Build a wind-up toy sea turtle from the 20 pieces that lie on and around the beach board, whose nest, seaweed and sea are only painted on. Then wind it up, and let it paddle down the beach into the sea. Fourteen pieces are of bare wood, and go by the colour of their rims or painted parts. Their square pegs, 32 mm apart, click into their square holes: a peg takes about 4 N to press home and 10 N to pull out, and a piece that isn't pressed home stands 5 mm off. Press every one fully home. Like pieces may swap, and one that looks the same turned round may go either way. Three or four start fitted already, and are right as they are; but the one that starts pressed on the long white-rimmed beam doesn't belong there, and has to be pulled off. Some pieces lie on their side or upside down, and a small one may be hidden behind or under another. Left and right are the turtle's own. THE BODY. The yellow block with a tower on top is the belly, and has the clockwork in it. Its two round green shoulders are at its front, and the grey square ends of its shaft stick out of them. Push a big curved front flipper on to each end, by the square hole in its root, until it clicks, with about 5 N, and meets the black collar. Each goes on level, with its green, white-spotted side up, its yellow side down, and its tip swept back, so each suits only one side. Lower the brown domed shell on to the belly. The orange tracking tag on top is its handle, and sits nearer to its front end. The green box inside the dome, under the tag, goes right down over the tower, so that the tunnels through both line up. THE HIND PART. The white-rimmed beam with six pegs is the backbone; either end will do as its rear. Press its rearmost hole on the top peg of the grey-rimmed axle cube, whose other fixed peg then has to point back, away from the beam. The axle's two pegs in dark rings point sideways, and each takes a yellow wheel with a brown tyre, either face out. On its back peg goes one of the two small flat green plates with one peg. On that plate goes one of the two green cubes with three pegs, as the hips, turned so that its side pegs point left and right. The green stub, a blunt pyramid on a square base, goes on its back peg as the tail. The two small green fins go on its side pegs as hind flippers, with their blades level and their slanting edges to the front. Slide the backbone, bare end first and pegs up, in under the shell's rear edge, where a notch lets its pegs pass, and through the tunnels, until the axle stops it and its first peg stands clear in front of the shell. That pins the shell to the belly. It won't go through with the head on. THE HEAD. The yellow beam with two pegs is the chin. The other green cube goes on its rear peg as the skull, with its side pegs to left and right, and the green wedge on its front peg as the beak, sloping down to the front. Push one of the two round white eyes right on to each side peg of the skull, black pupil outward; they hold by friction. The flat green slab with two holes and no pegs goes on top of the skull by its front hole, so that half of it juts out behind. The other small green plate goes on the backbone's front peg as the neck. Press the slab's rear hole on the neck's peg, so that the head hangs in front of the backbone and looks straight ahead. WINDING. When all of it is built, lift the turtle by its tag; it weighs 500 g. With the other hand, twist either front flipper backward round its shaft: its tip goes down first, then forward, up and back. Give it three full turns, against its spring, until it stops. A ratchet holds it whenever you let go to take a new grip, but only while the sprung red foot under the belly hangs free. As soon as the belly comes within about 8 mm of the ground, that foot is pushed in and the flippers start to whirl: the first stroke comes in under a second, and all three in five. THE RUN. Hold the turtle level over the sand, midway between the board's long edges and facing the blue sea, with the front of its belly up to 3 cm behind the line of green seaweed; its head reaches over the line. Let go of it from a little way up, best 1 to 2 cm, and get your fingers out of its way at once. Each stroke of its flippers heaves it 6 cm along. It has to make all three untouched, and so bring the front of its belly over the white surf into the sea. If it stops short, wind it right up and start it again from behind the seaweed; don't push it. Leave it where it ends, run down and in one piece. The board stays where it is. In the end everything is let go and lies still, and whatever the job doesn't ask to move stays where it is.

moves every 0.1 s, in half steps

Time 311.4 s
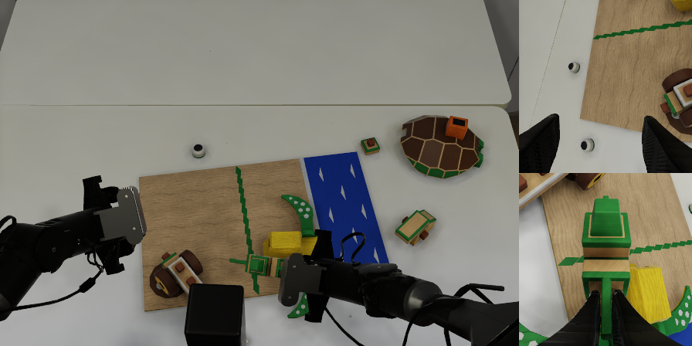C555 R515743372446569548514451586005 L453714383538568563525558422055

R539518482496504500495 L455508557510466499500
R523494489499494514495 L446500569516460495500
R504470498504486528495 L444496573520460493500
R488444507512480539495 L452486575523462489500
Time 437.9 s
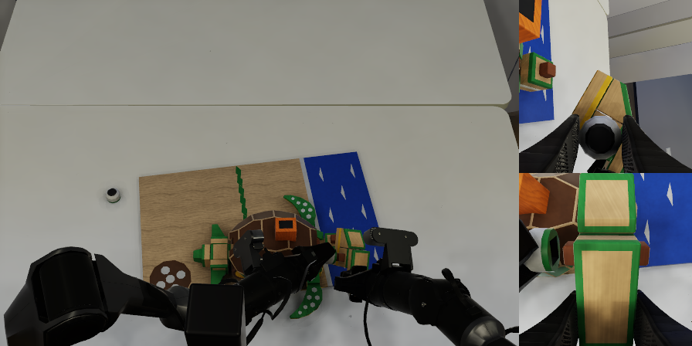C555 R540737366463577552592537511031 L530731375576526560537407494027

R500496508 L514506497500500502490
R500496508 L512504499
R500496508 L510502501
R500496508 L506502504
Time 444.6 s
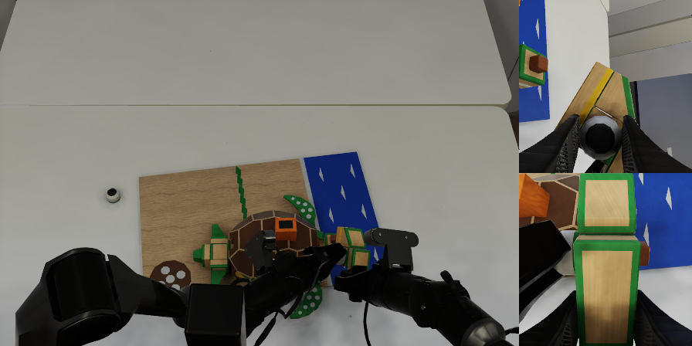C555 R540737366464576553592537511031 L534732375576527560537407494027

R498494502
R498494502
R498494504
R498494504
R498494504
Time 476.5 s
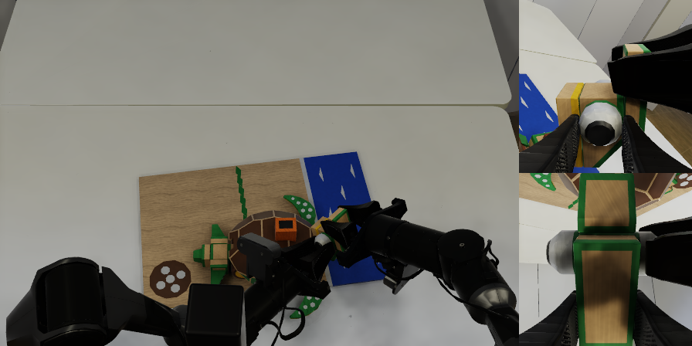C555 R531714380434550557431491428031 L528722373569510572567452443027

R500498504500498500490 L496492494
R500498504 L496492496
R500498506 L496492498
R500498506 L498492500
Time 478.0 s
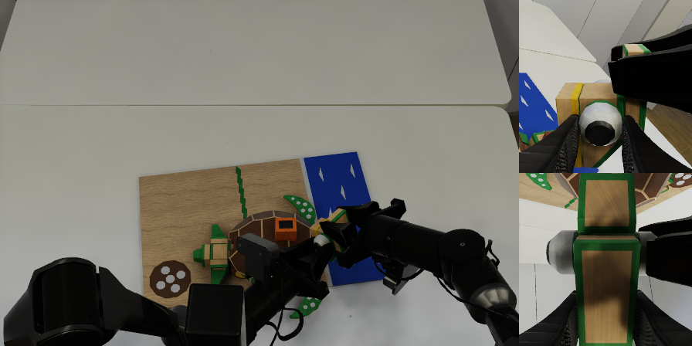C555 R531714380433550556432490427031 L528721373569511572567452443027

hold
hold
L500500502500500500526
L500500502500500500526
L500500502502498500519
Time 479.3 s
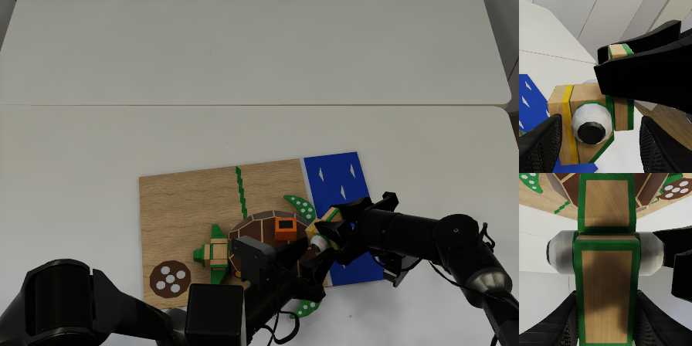C555 R529715380431556547440493421031 L525720371569510572567452443051

R503528512496468462490 L439494491492504508500
R511532513496470460490 L431496516485508515500
R517532515496474462490 L424500534483508521500
R523530515496480466490 L422504538483508525500
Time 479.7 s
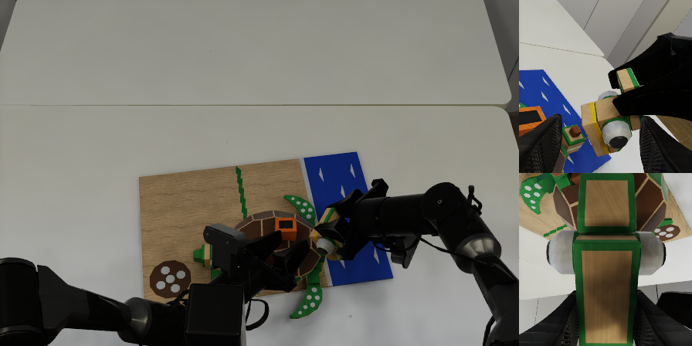C555 R529720382437570533454500411031 L514717374570519569568452445051

R523526515496482468490 L424506536485508525500
R527524517496484470490 L419512529487508527500
R529524518496486470490 L415516521487506527500
R533524518496488468490 L411520515488504529500
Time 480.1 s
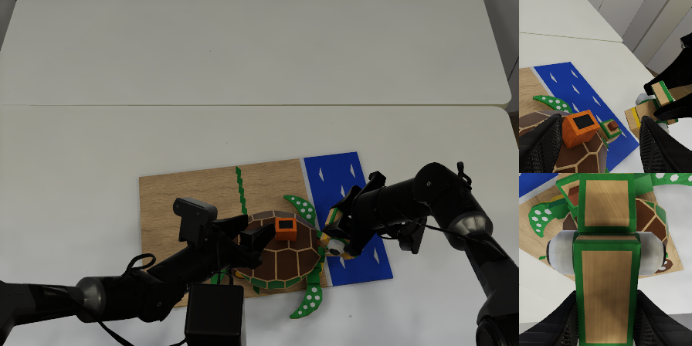C555 R532724384445580524464503407031 L501716380568531566572457446051

R525518515499492476490 L436520508491502523500
R529516516499492476490 L434522504493500522500
R533516520499492474490 L426524500491500525500
R539518524498490470490 L412526501489498527500
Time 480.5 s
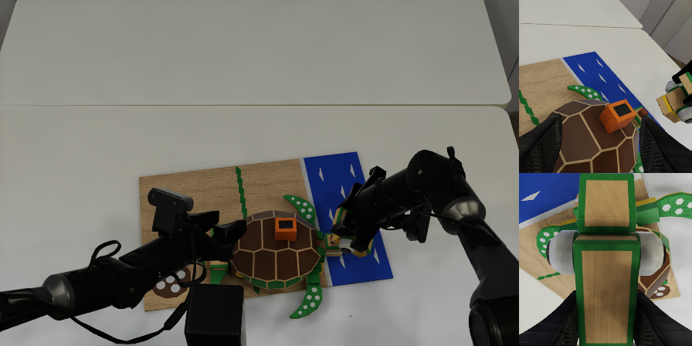C555 R536727387455587518470505405031 L489717382564541565577463448051

R531514518501494476490 L434524498491498523500
R531514518501494476490 L431526492491498523500
R533516520499494474490 L423528490491496525500
R538518526498492470490 L409532489489492527500
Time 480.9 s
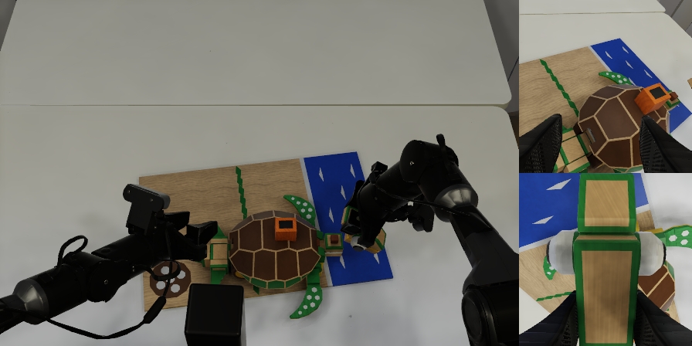C555 R541730389465593514476506403031 L478719382557549565582470451051

R531514520501494476490 L433528490491494521500
R521518515499492476490 L433530484489492523500
R513522511497488476490 L425530482487490523500
R509526512495486474490 L409534481487486527500
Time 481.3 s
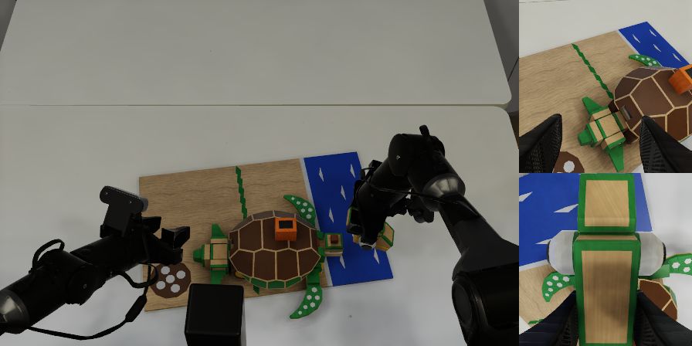C555 R543733390476597509482504402031 L466721380548558566587478455051

R511520509497490480490 L429530484489490521500
R506522508497488478490 L431530480487488521500
R500524506497486476490 L424530474487486521500
R496530506497482474490 L412534471485484525500
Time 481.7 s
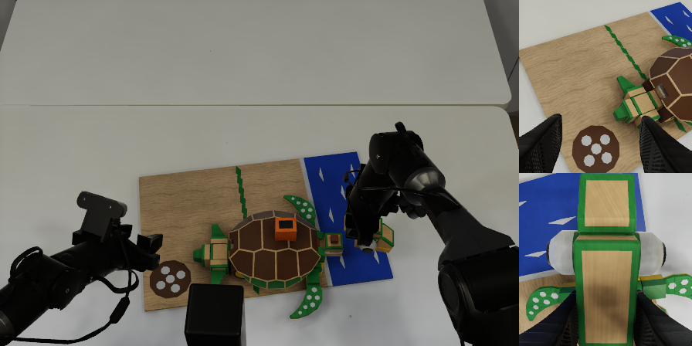C555 R542738390486599502491501400031 L455723378537565566591486462051

R500522506499488480490 L431530476487488521500
R502518508499490482490 L436530474487488519500
R502516508501490484490 L438528471489488519500
R502516508501490484490 L438526471489488519500
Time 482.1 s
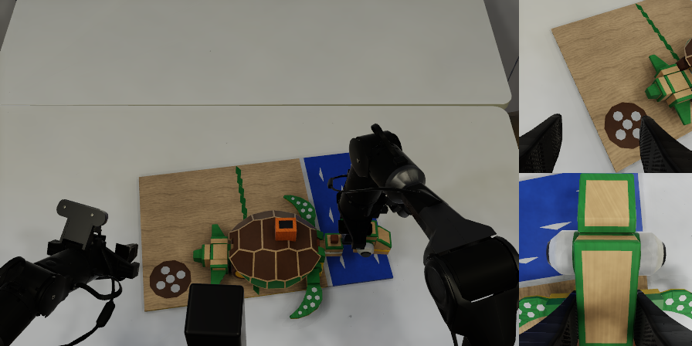C555 R541742390495600499498498400031 L445726375527571565595494468051

R502514508501492486490 L443524475489488515500
R502510508501494488490 L453522479489488513500
R505506510504496492490 L469520482490494509500
R507506510506498494490 L475518481492494506500
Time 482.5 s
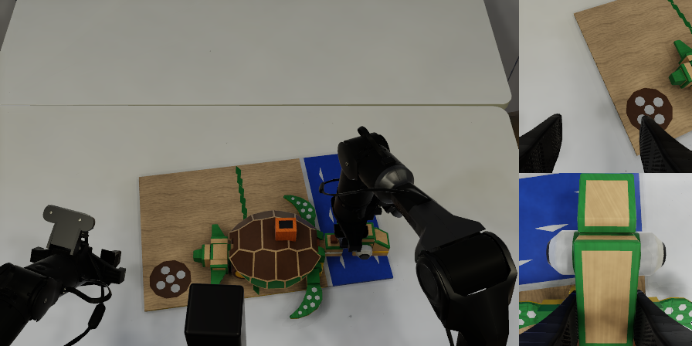C555 R540744390499600497501497400031 L439727372520574564596498473051

R507506510506498496490 L475518483492494506500
R507508510506498496490 L475518483492494506500
R507510510506498496490 L475518483492494506500
R507512510506498496490 L477516483492494506500
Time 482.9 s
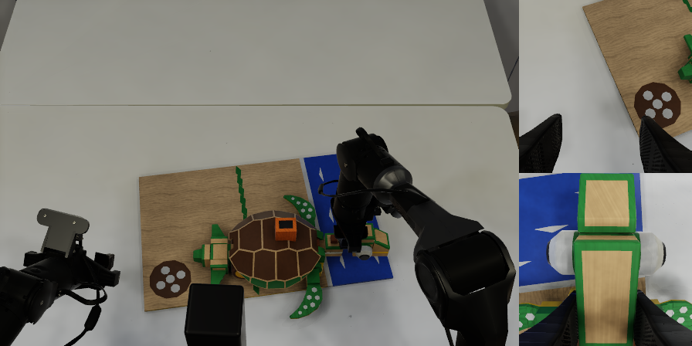C555 R540745390500600497502497400031 L436728371517575563597499475051

R507508510506498496490 L481516487494496506500
R507506510506498496490 L487514489494496504500
R507504510506498496490 L489512491494498504500
R507502510506500498490 L492512492494498502500
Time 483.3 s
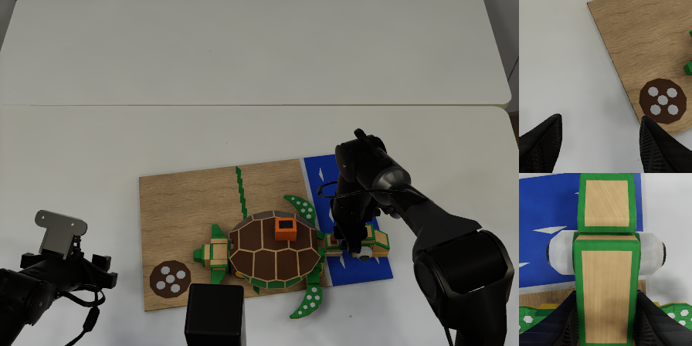C555 R540746390500600496502496400031 L435728370515576563597501476051

R505498510506500498490 L494508496496496500500
R504492508506500500490 L498504498
R504494508506500500490 L498504498
R504494508506500500490 L498502498
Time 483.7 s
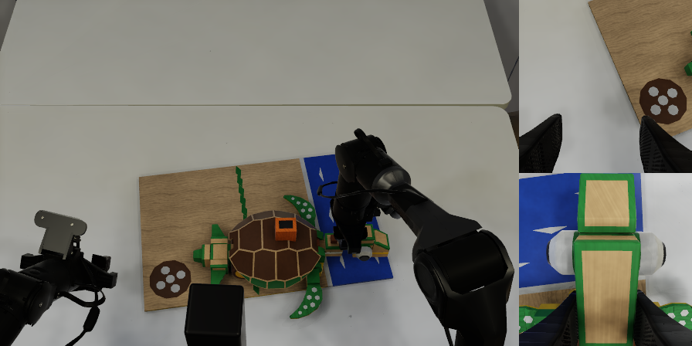C555 R540746390500600496502496400031 L435728370515576563597500477051

R502494508506498500490 L496502498
R502494508506498500490 L496502498
R502494508506500500490 L496502498
R502494508506500500490 L496502498
R502494508506500500490 L496502498
R502494508506500500490 L496502498
R502494508506500500490
R502494508506498500490
R502496506
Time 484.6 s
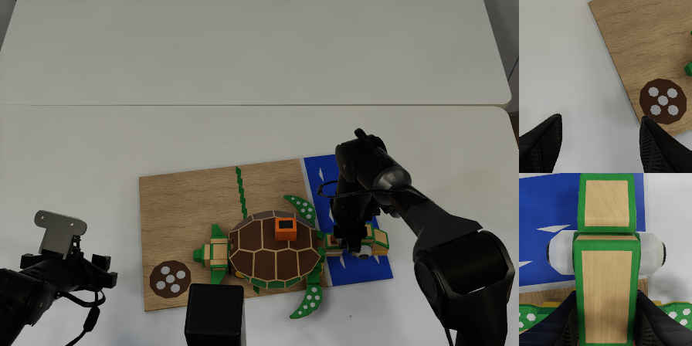C555 R540746390500600498502498400031 L435728370515576563597500477051

R502498504
R504500502
R504500502
R504498502
R504498502
R504498502
R504500502
R504500502
R504500502
R504500502
R490500503
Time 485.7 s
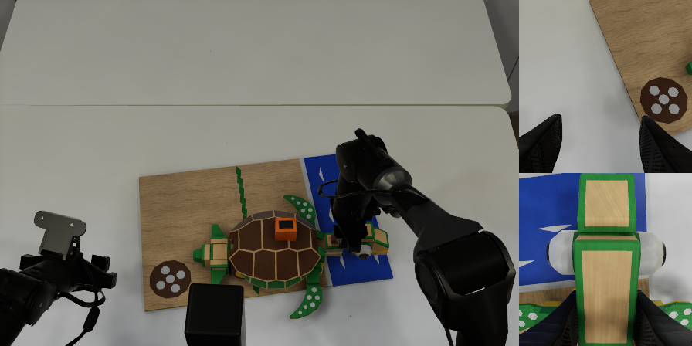C555 R540746390500600498502498400031 L435728370514577563597500477051

R480502501
R474502501500500498490
R478502503
R486510503
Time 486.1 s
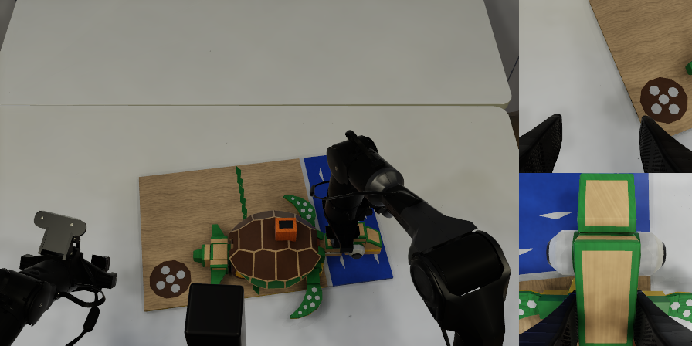C555 R536745390500600499503499400031 L435728370514577563597500477051

R492516500
R494516502
R496516504
R500516502
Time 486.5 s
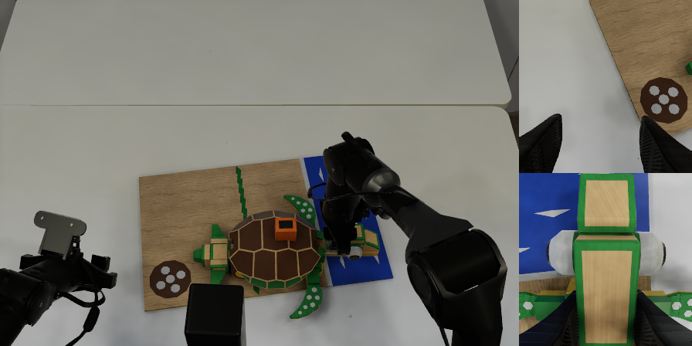C555 R536747390500600499503499400031 L435728370514577563597500477051

R500512502
R500510500
R502506500
R502500500
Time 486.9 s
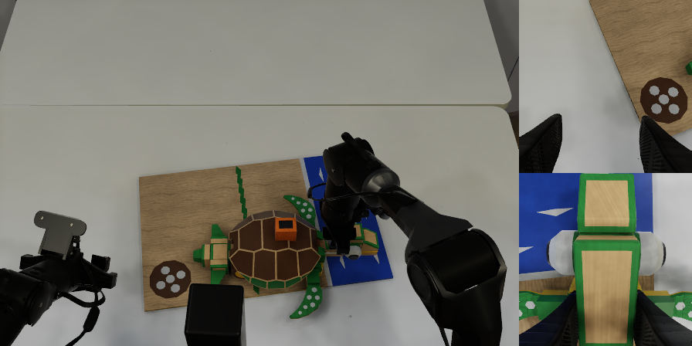C555 R536747391500600499503499400031 L434728370514577563597500477051

hold
hold
hold
hold
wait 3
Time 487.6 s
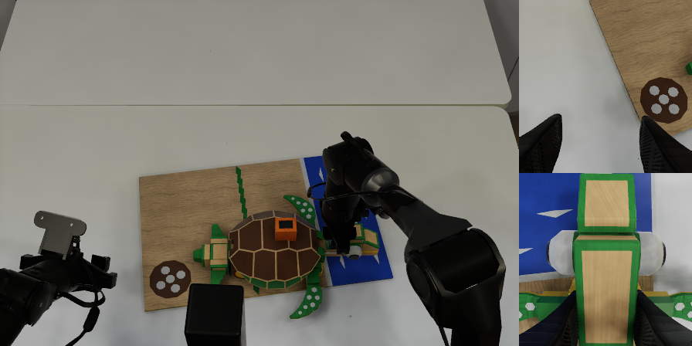C555 R536747391501600499503499400031 L434728370514577563597500477051

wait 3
R500506500
R500514500
R500514500
R500512500
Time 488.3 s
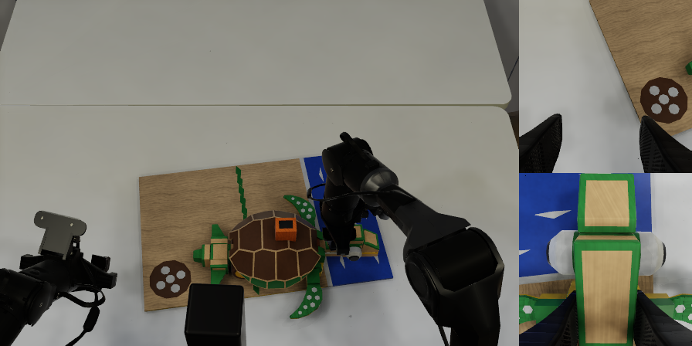C555 R536748391501600498502498400031 L434728370514577563597500477051

R500512500
R500512500
R500512500
R500512500
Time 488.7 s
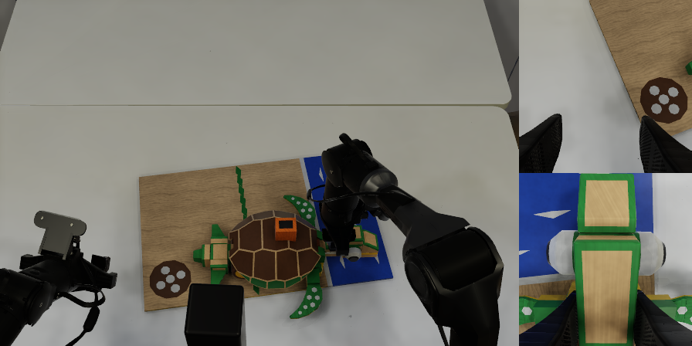C555 R536749391501600498503498400031 L434728370514577563597500477051

R500514498
R500514498
R500512500
R500510500
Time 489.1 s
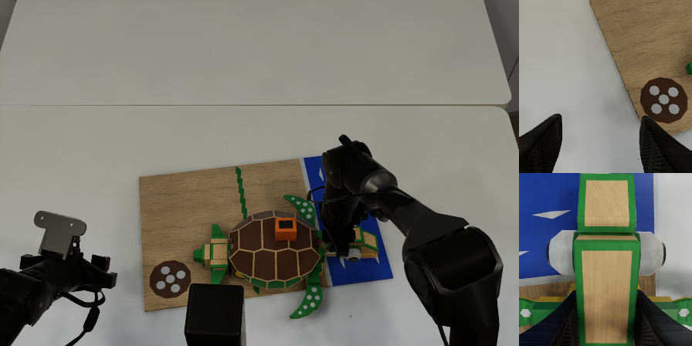C555 R536750391501600499502498400031 L434728370514577563597500477051

R500504500
R500500500
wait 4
R502516496
R502528494498500498490
R504536492496500496490
R505542488492500496490
R505538488492500492490
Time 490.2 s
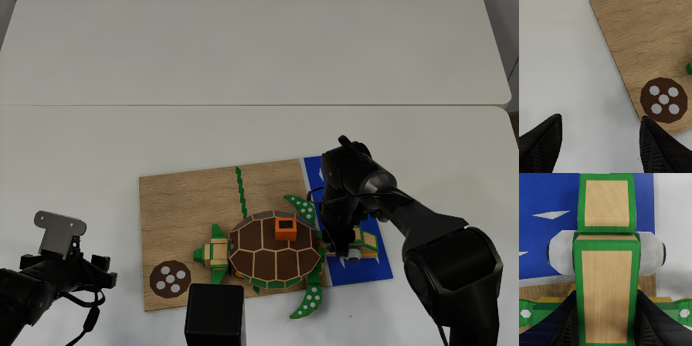C555 R536750391501600499502499400031 L434728370514577563597500477051

R507532490493500490490
R503530490494500498490
R501530490494500508490
R502520494496498504490
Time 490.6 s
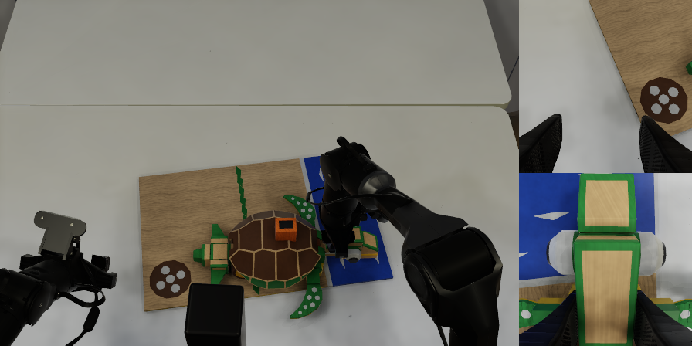C555 R536750391502600499502499400031 L434728370514577563597500477051

R502510496498498498490
R500504498500500498490
R500500500
hold
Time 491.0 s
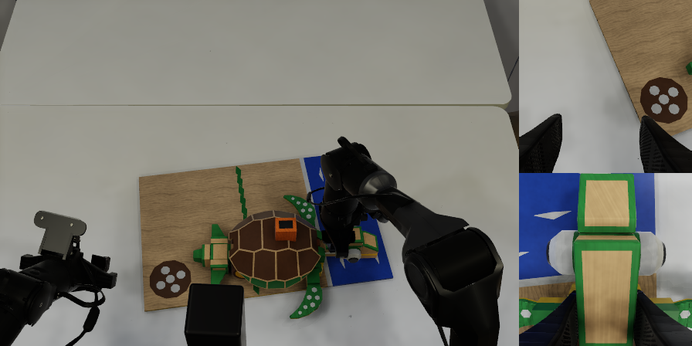C555 R536750391502600500503500400031 L434728370514577563597500477051

hold
R498506500
R498510500
R498510500
R498510500
R500508500
R500508500
R500510500
R500508500
R500508500
R500508500
R498510500
R498510500
R500508498
R500508498
R500508498
R502522494496500500490
R503534490492500498490
R503542488490500499490
R503548486490500499490
R505544486490500493490
R507538488489500487490
R503538488492500498490
R501536488493500512490
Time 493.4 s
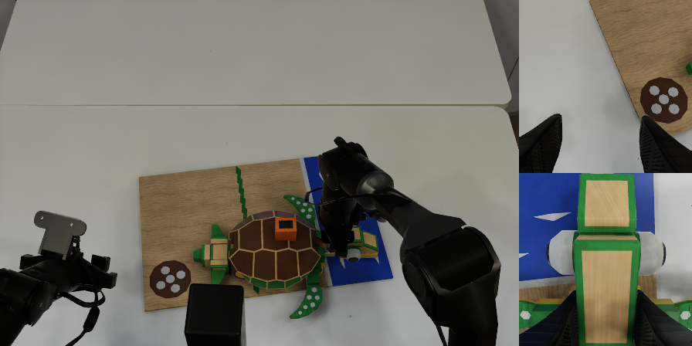C555 R536750391503600499502499400031 L434728370514577563597500477051

R501536488498500508490
R504534494504498498490
R501536488490500495490
R501538484474500495490
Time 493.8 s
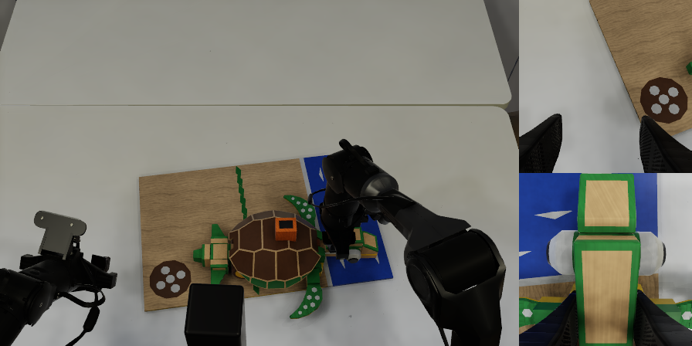C555 R536750391501600500503500400031 L434728370514577563597500477051

R503536486482500495490
R505534490496500496490
R504522492
R500510496502500500490
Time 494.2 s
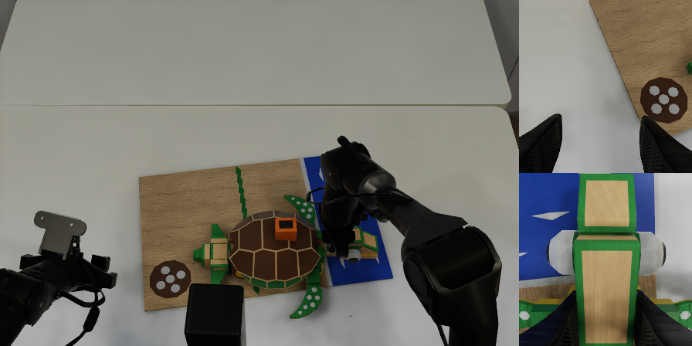C555 R536750391502600499503499400031 L434728370514577563597500477051

R502504498
R500498502502500502490
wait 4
R498504500
R498508498
R498508498
